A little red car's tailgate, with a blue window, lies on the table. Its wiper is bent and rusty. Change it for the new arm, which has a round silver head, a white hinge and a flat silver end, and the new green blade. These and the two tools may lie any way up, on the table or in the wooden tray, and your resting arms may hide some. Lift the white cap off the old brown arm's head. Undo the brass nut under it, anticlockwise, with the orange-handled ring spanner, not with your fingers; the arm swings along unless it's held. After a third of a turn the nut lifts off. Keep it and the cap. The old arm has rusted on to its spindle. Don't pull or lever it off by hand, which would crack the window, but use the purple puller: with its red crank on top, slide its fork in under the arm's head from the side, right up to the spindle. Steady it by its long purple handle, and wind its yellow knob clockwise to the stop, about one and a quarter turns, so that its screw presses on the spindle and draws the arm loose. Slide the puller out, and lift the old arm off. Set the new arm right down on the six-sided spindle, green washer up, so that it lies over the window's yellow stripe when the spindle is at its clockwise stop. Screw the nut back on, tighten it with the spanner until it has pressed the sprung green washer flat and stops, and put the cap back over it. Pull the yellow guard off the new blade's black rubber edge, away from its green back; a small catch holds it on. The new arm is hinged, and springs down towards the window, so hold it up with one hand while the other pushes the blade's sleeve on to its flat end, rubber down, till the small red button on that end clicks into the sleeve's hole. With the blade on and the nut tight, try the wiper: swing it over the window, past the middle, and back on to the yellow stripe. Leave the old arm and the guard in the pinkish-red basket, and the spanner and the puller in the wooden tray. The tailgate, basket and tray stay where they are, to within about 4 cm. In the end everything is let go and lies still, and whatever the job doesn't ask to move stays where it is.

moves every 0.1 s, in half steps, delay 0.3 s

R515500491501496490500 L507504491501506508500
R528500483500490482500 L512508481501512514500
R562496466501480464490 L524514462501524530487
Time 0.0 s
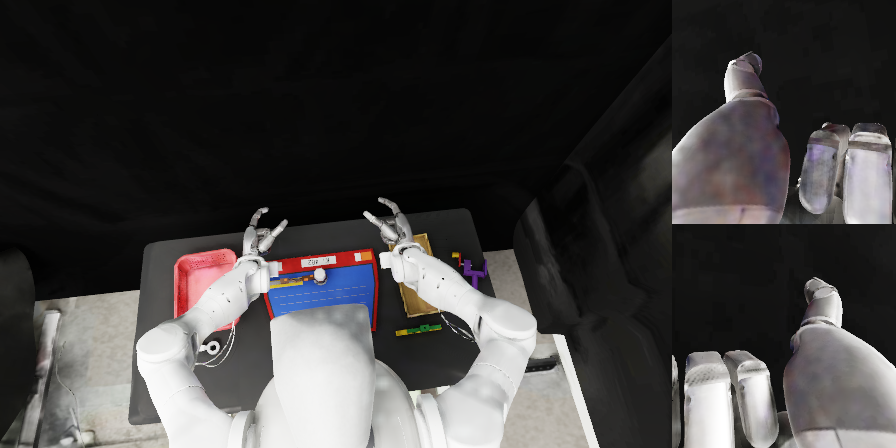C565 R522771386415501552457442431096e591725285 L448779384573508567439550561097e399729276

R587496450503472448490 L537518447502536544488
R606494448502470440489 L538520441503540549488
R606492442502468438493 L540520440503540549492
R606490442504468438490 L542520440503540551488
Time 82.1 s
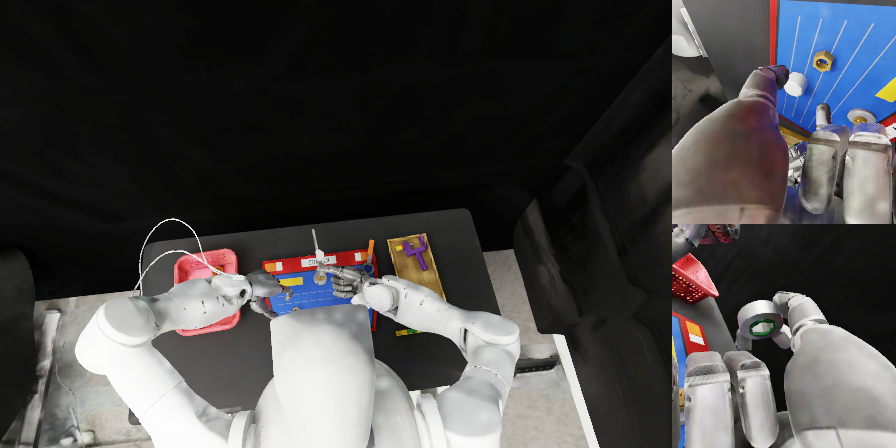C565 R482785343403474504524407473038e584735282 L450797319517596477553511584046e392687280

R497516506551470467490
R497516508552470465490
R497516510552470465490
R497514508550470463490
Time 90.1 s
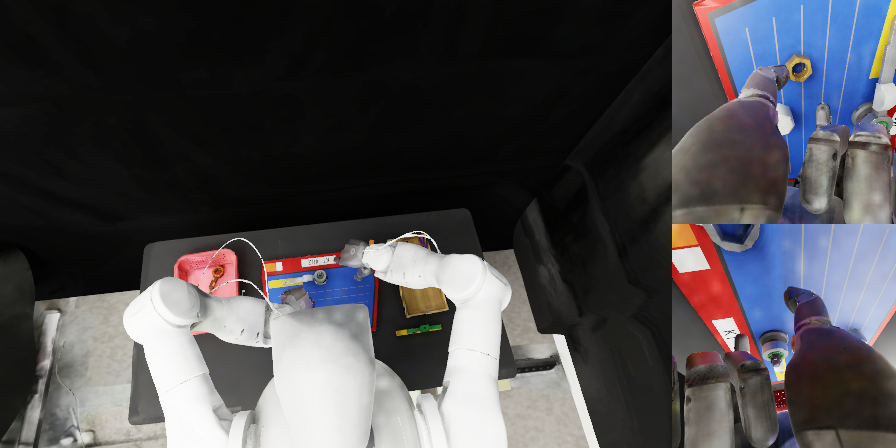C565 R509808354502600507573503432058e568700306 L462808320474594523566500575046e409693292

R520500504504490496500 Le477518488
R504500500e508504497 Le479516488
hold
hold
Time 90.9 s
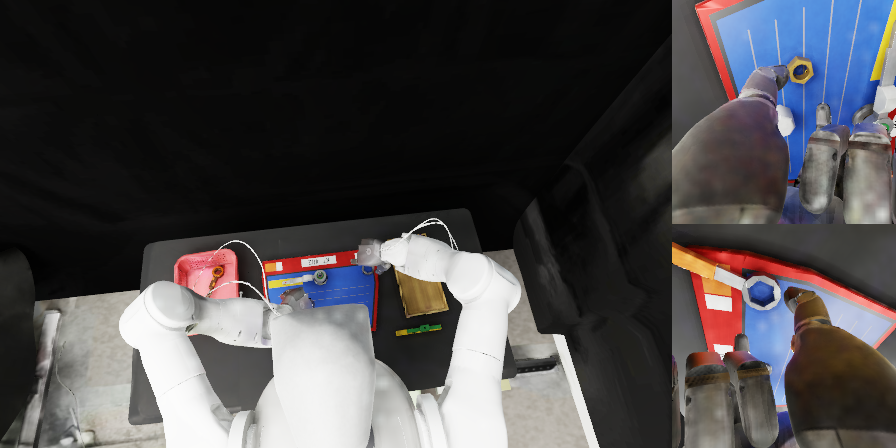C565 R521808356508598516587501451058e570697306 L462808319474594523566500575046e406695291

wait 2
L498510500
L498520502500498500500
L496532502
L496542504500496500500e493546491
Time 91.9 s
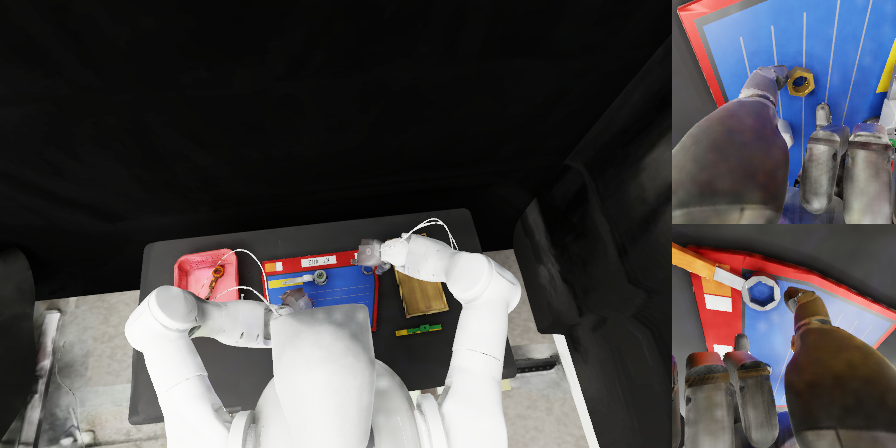C565 R521808356508598516587501451058e570697306 L461815320473594523565500576046e405702290

L502502500500500500492e485516489
L502504500e481520484
L496504498500500500474
L498502500500500500475
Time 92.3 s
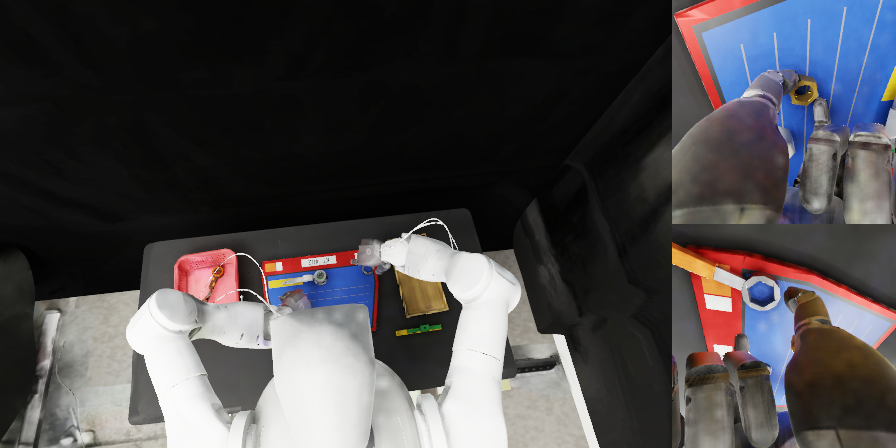C565 R521808356508598516587501451058e570697306 L461817321473594523565500576028e404705289

L500502500500500500480
L500500500500500500480e493506493
L500500500500500500480e493506493
hold
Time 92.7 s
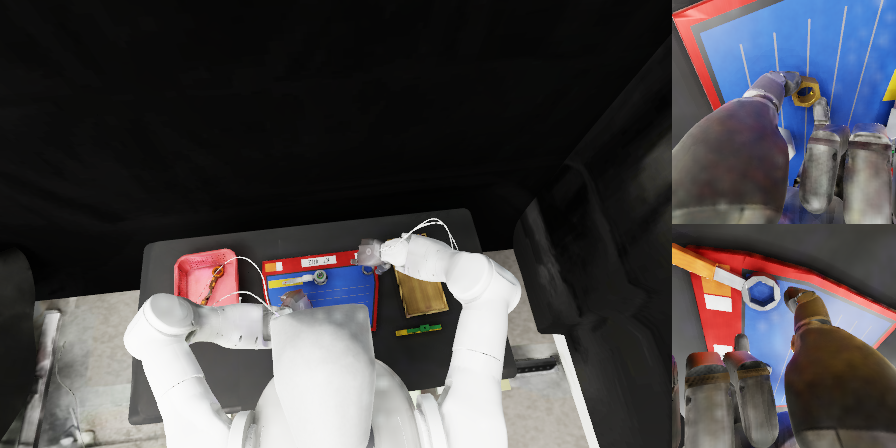C565 R521808356508598516587501451058e570697306 L461818320473593523565500576023e402707288

hold
hold
L500492500
L500482500
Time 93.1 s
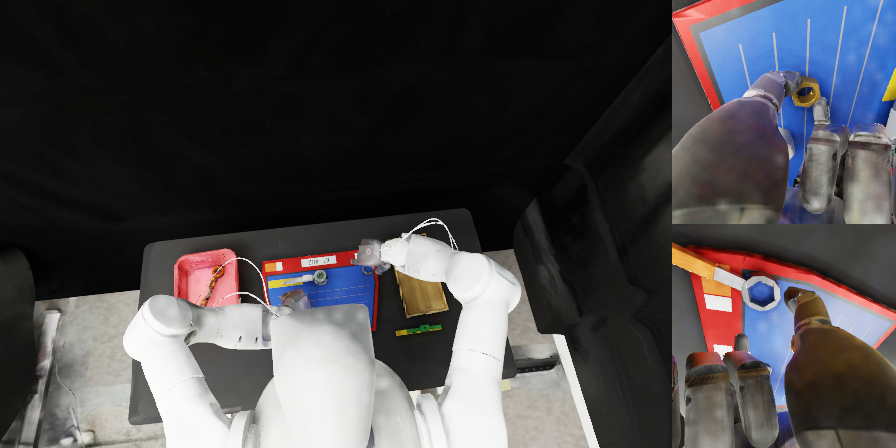C565 R521808356508598516587501451058e570697306 L461818321473593523565500576023e402707287

L509460515500498500490
L518444526500496500490e483484490
L535440554502492498490e498492500
L545446573502488498490
L556458582500488500490
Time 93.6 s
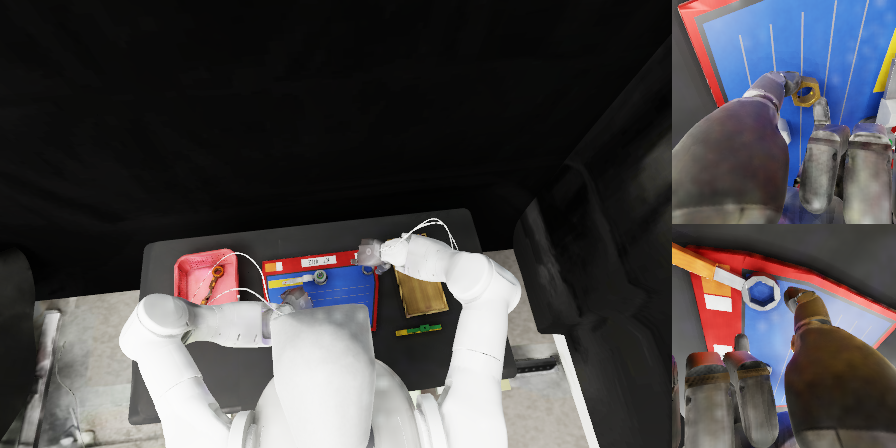C565 R521808356508598516587501451058e570697306 L462812322472594522564501577023e401705287

L562472588500486500490
L557494576502488498490
L548512561500492498490
L527518531
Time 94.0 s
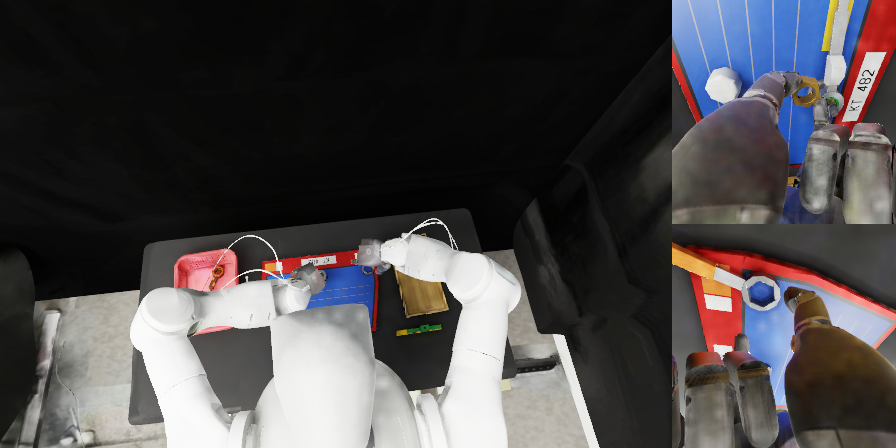C565 R521808356508598516587501451058e570697306 L471803336471594520557500582023e405703290

L511516509
L502508502
Le494512495
Le494510495
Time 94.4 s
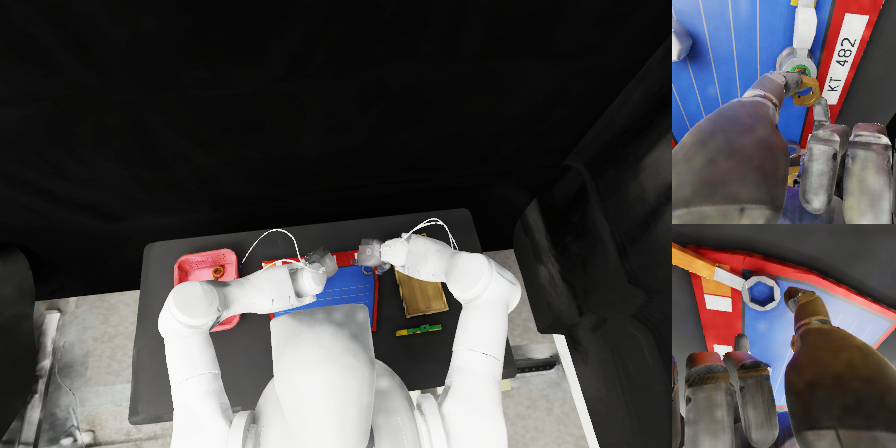C565 R521808356508598516587501451058e570697306 L480804349471594519552499585023e416707295

hold
hold
hold
hold
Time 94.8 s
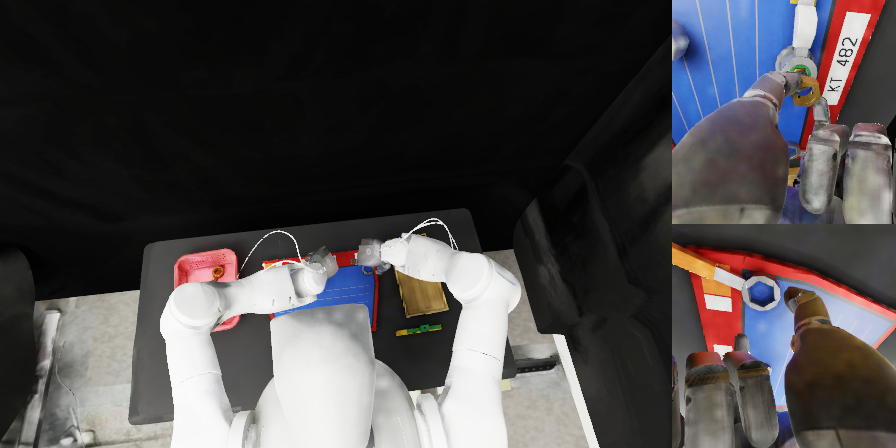C565 R521808356508598516587501451058e570697306 L481804349471594519552499585023e416709294

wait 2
L498502502500496500490
L498504502
L500506500
L502506500
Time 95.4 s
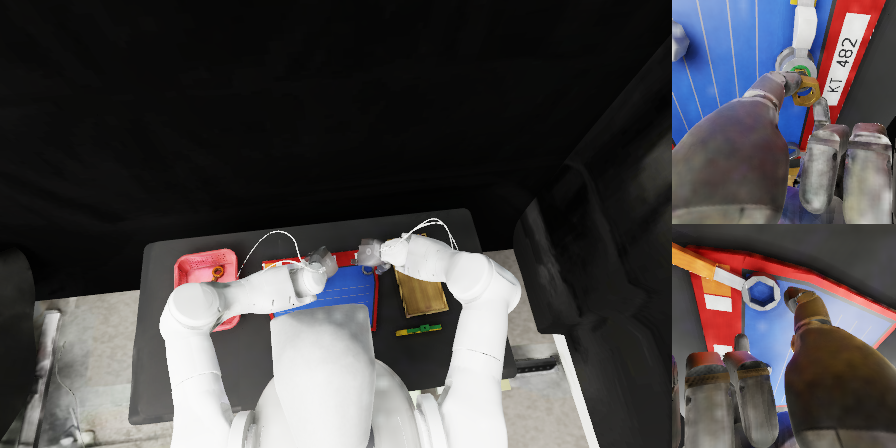C565 R521808356508598516587501451058e570697306 L480804349471594518552499585023e416709294

L500506500
L500506500
L500506500
L502506500
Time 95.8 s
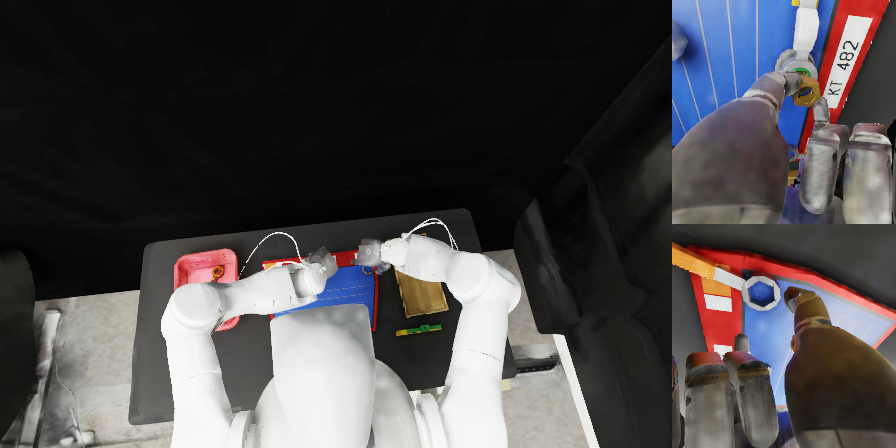C565 R521808356508598516587501451058e570697306 L480806349471594518551500586023e417710294

L502506502
L500506502
L500504500e496514496
L500504498e496514496
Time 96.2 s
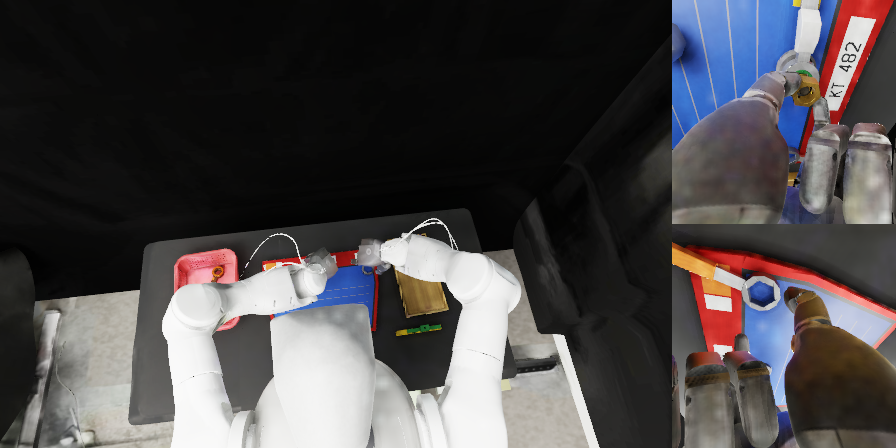C565 R521808356508598516587501451058e570697306 L480807349471594518551500586023e417711294

L500500500
L500500500
L500500498
hold
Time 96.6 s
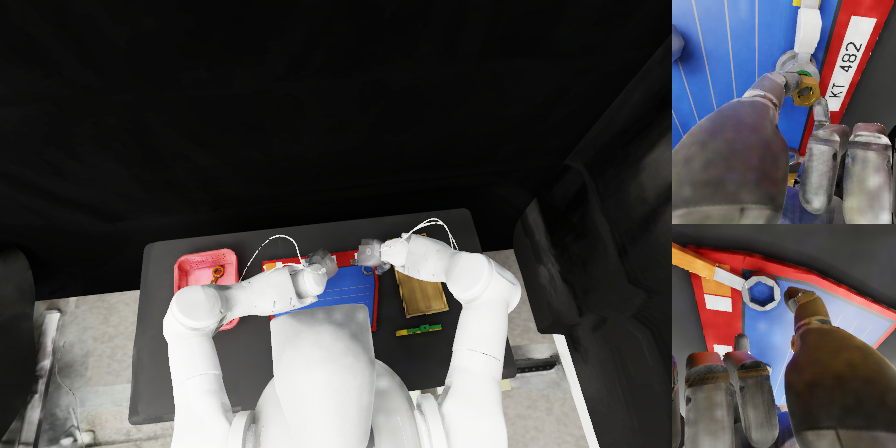C565 R521808356508598516587501451058e570697306 L480807349471594518551499586023e417712294

hold
L498498500
hold
L498500500
L500502500
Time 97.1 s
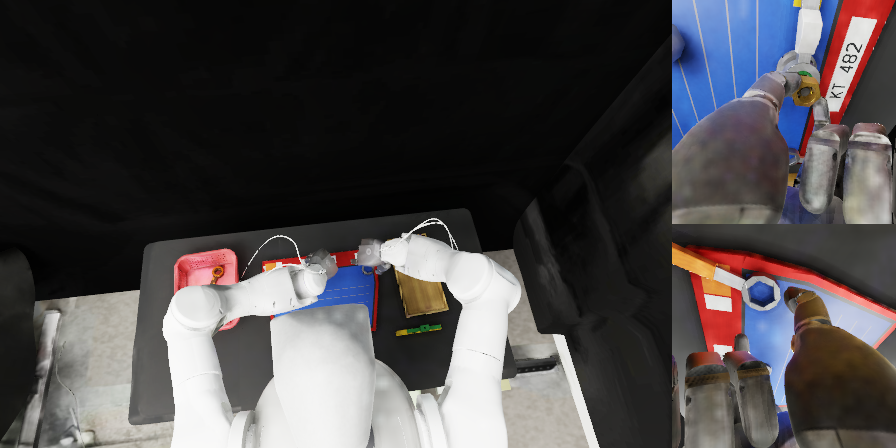C565 R521808356508598516587501451058e570697306 L480807349471594518551499586023e416713294

L500506500
L500508498
L500506498
L500506498
L500504500
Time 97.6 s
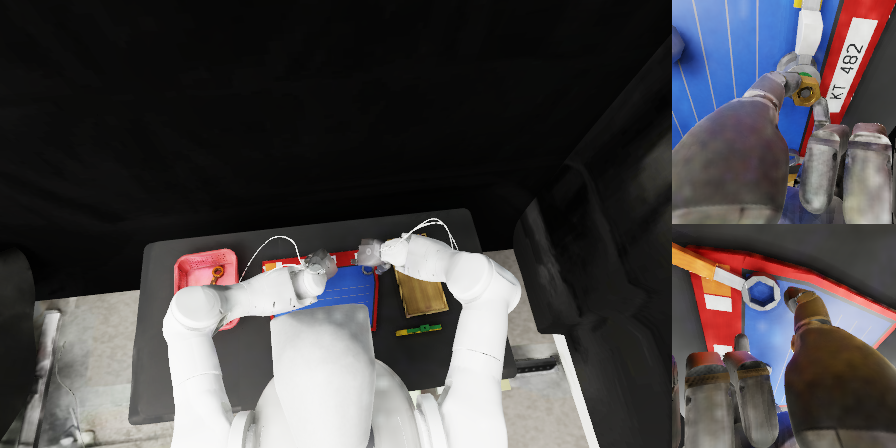C565 R521808356508598516587501451058e570697306 L480808349471594518551499586023e417713294

L500502500
hold
hold
L498500498498510500490
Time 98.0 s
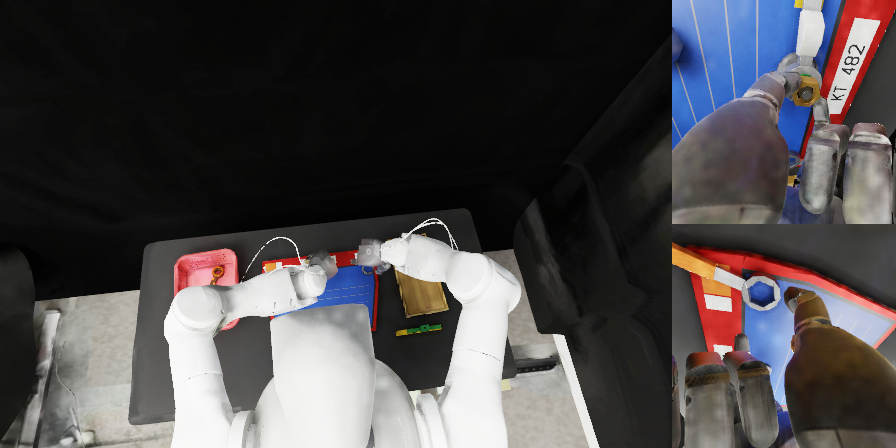C565 R521808356508598516587501451058e570697306 L480809349471594518551499586023e417713294

L498500498500516500490
L498502500500532500490
L498502500498546500490
L498500500500550502490
L498502500500552502490
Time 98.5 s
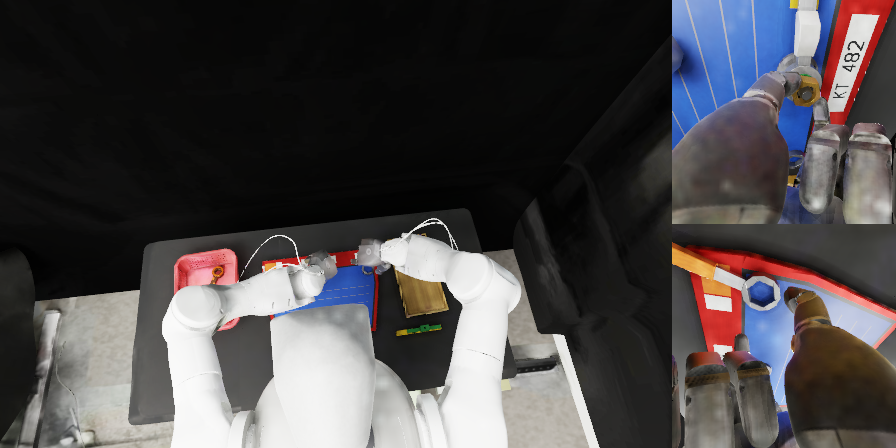C565 R521808356508598516587501451058e570697306 L480809349473594521559499581023e416712294

L498502500498554500490
L498500500500554500490
L498502500500552502490
L498502500500552502490e531484513
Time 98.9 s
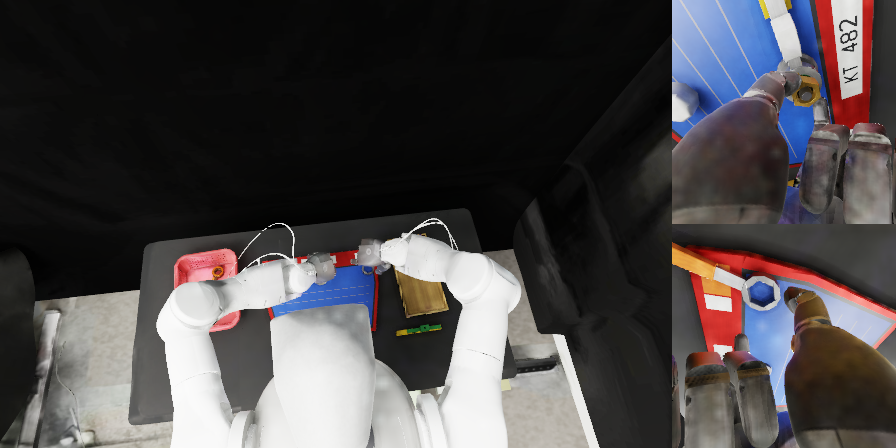C565 R521808356508598516587501451058e570697306 L480809349483594530586499552023e417708295

L498502498500552502490e539484514
L498500500500550502490
L496502500500536502490
L496502500500522502490
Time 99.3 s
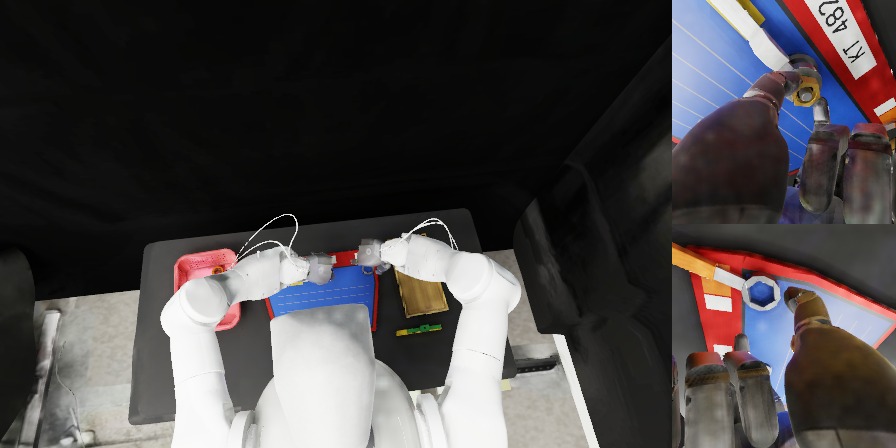C565 R521808356508598516587501451058e570697306 L480809349496594535599499514023e420706296

L498502500500510502490e524490506
Le520488506
hold
hold
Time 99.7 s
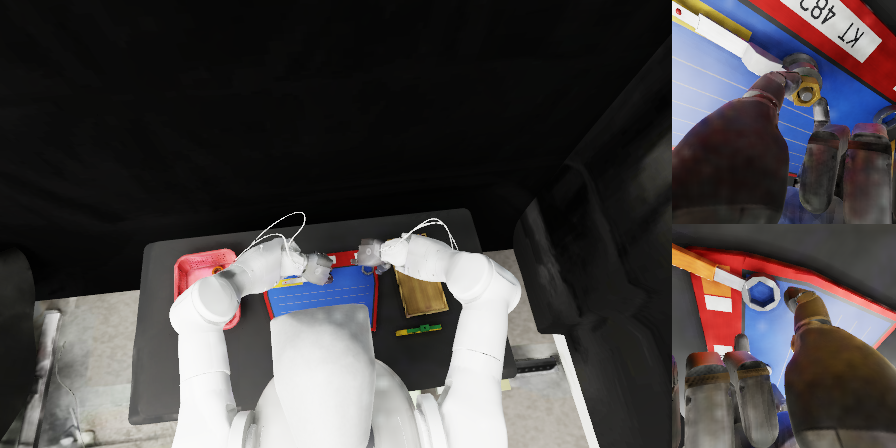C565 R521808356508598516587501451058e570697306 L480809349504594535600499491023e425706297

hold
hold
hold
R500502500506492497500 L498500500500500500525
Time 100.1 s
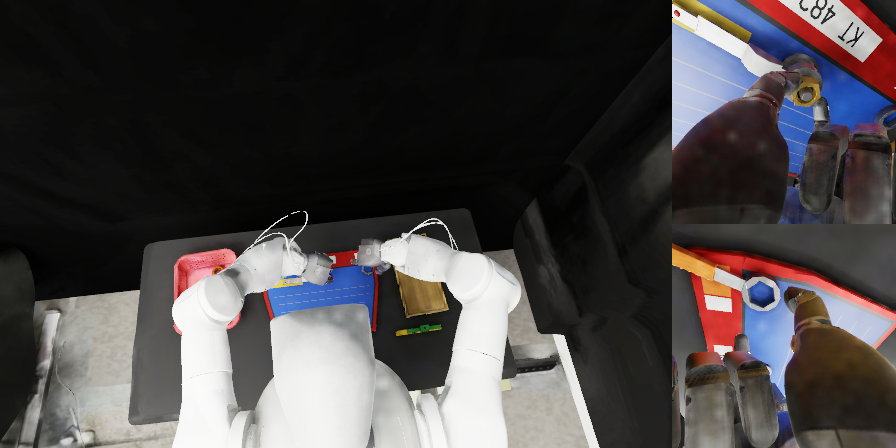C565 R521808356508598516587501451058e570697306 L480809349504594535600500490023e427705298

R500506500513486493500 L498500500500500500525
R498516500517480492500 L498500500500500500519
R498526502521476492500
R498532502513486495500 Le514490503
R500534504504496498500 Le516490504
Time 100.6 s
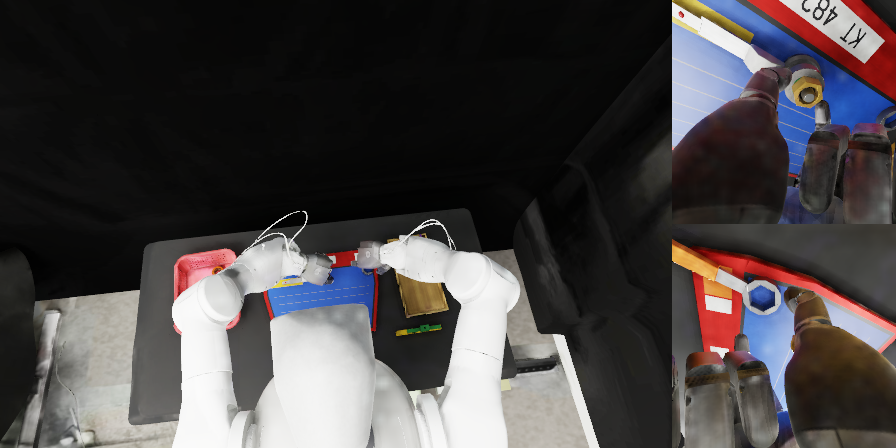C565 R522809356510597523591501458058e569698306 L479810349503594534600500490041e427705298

R500526504 L500486498
R498516500 L498474496
R498506500500500500484 L496470498
R500502500500500500484 L496470498
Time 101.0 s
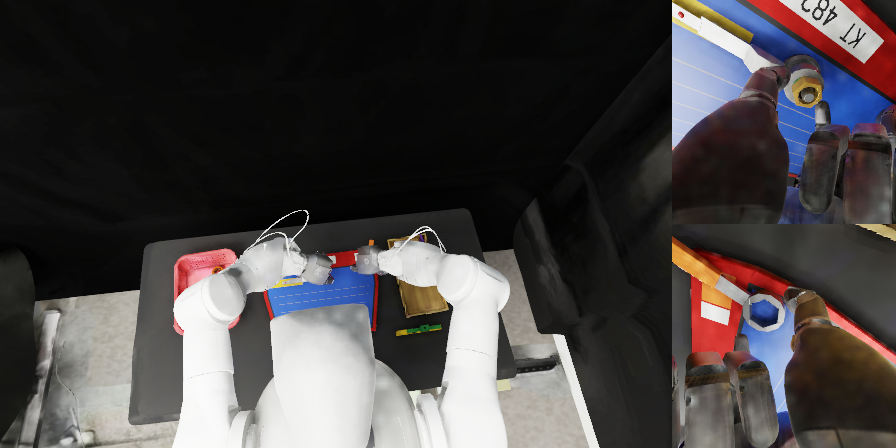C565 R522815357511594532594501466058e566701306 L480809349504594534600500490042e428703299

R500502502500500500492 L496484500
R500504500 L498496502
R498502500500500500460
R498502500500500500460
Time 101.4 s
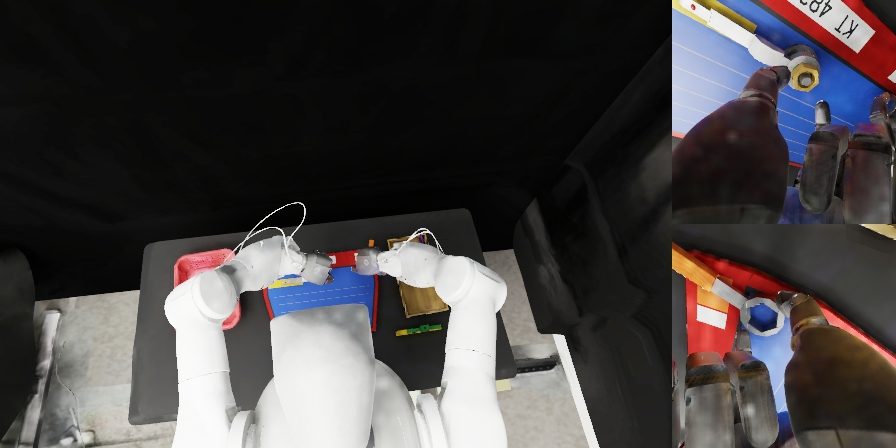C565 R522817357511594532594501467043e565703306 L479803348504594535599500490042e426698298

R500500500500500500462
R500500500500500500463
R500500500500500500463
hold
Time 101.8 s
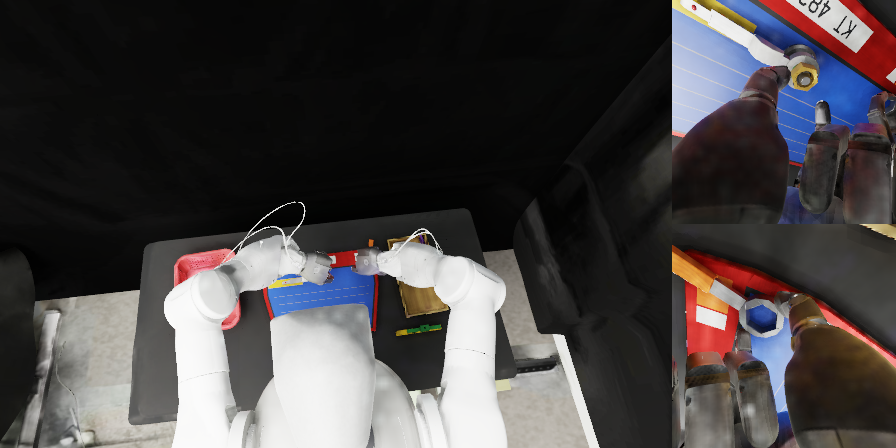C565 R522817357511594532594501467041e565703306 L479803348504594535599500490042e425698298

hold
R500490500 L491498491494494497500
R500480500 L484498482490486497500
R482458500 L465494466482470496507
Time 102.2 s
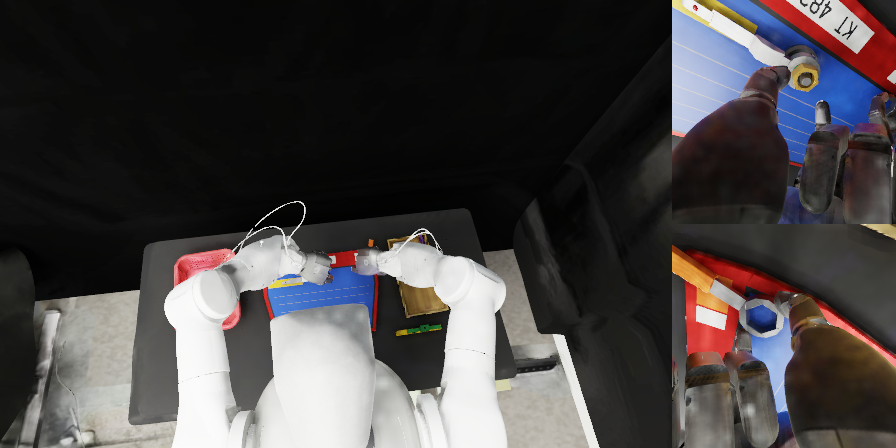C565 R522817357511594532594501467041e565703306 L479803348503594534600500490042e425697298

R466440497 L452490453475456492507
R431438491 L445488450473450491508
R401444484 L443488446473448491506
R381462480502498502490 L441488446471448491508
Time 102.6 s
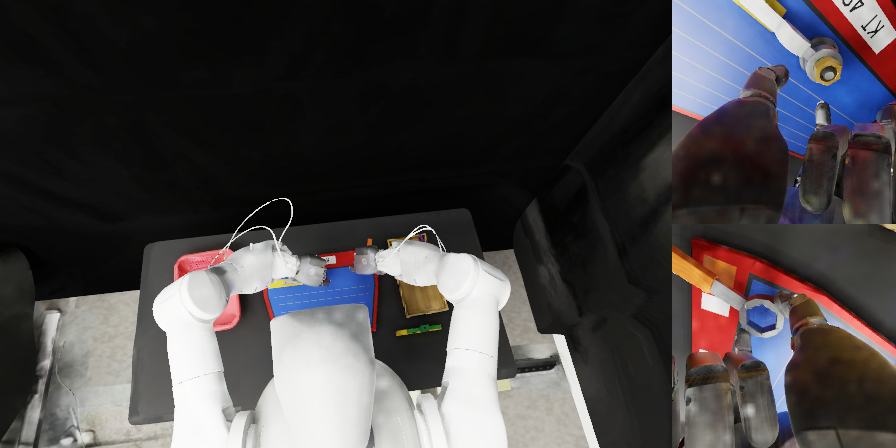C565 R519811356511594531594500467041e565698307 L474802342502597524600496507046e419695297

R377478480 L441490446471450489505
R390500477 L445490446473450489500
R407516481 L447490449473452491500e444484456
R445520487 L461492464480466494500e463488468
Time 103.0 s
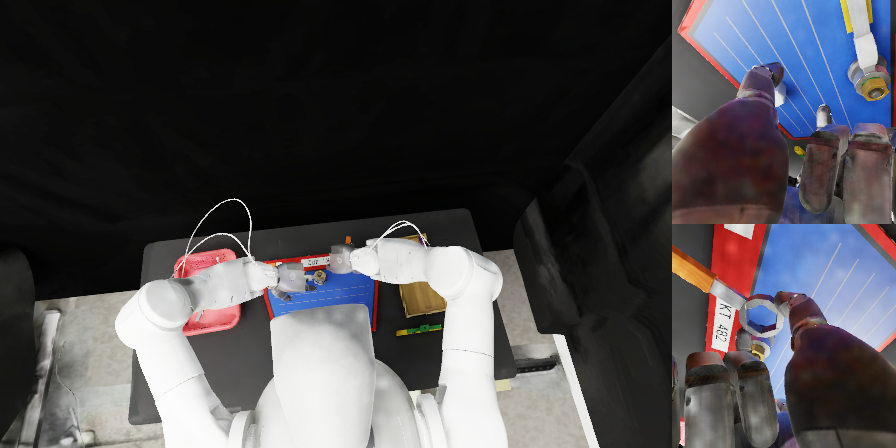C565 R498801353510594532594501467041e558692308 L463800330504600503589495545056e404691290

R476518494 L476494480488480497500
R492510499 L489498489494490499500
Re508508499 L496500498
Re510506499
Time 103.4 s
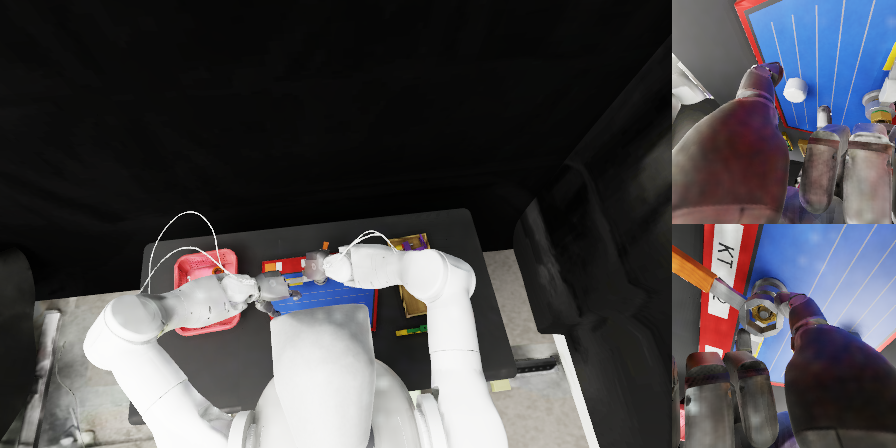C565 R482804350510594532594501467041e548696309 L454798321511599489571500570056e394689282

hold
hold
hold
hold
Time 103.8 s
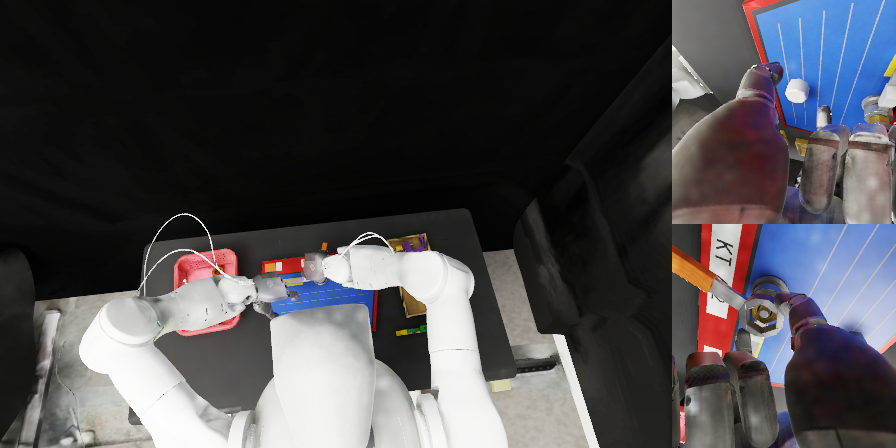C565 R481805350510594532594501467041e548698309 L453798320511599487569501572056e393689281

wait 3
R500502500500498500490
hold
R500504498
R498506498
R498508500
R500508500e512518497
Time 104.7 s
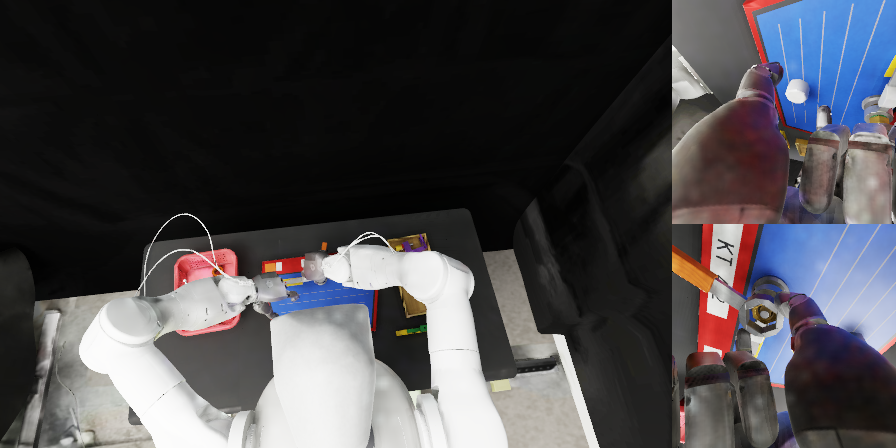C565 R481805350510594532595501468041e548698309 L453798320511599487569501572056e393689281

R500508500e514518497
R502508500
R500508500
R500506500
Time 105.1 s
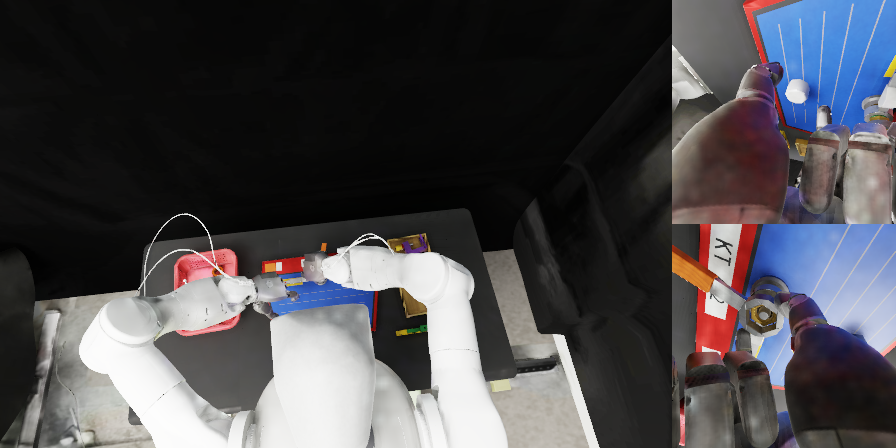C565 R481806350510594533595501468041e549701309 L453798320511599487569501572056e393689281

R500506500
R500506500
R500508500
R500508500e508514497
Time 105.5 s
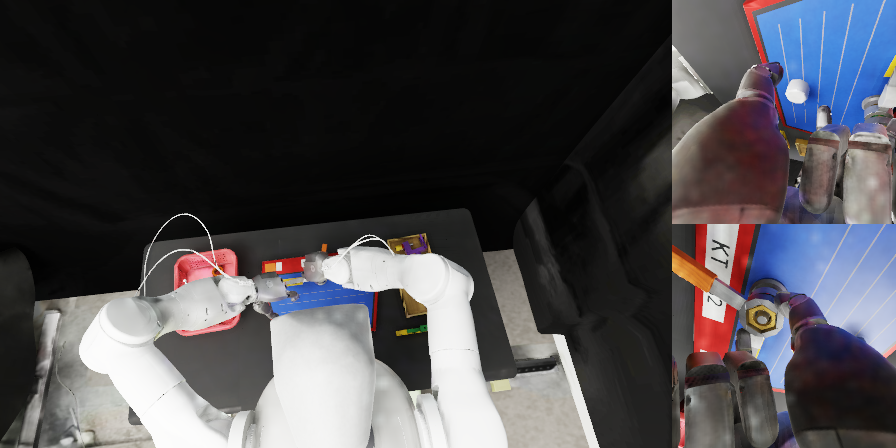C565 R481808350510594532595501468041e549703308 L453798320511599487569501572056e393689281

R500506500e510514497
hold
hold
hold
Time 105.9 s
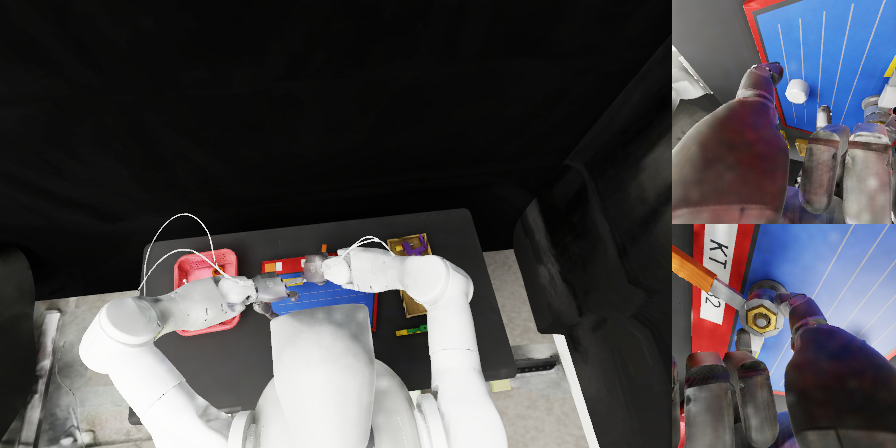C565 R481809350510594532595501468041e549704308 L453798320511599487569501572056e393689281

hold
R500500500500500502522
R500500500500500502522
R500500500500500500519
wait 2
